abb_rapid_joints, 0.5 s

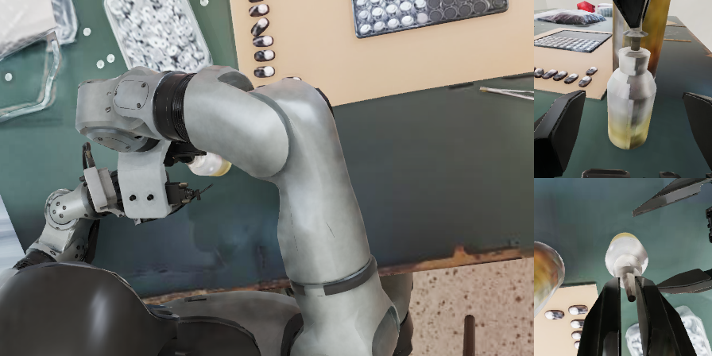R joints -124 -22 98 14 29 -15 74, 212 56 121, -19 2 -98, 14 99 -1, 8. L joints -26 67 -62 11 -63 -48 -55, 200 85 66, 18 -98 -3, -98 -18 2, 71. Camera 131 -218 767, 5 26 -96, -14 -95 -27
T_ROB_R: MoveAbsJ [-123.7,-21.6,98.4,13.9,29.2,-14.7,74.1], vmax, fine, tool0;
T_ROB_R: g_MoveTo 8.5;
T_ROB_L: MoveAbsJ [-25.5,67.1,-61.6,11.4,-63.4,-47.9,-55.0], vmax, fine, tool0;
T_ROB_L: g_MoveTo 71.5;

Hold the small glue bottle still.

T_ROB_R: MoveAbsJ [-123.5,-21.3,99.1,13.8,28.8,-14.5,72.9], vmax, fine, tool0;
T_ROB_R: g_MoveTo 0.0;
T_ROB_L: MoveAbsJ [-26.3,64.3,-61.9,14.3,-62.4,-47.9,-55.2], vmax, fine, tool0;
T_ROB_L: g_MoveTo 70.2;
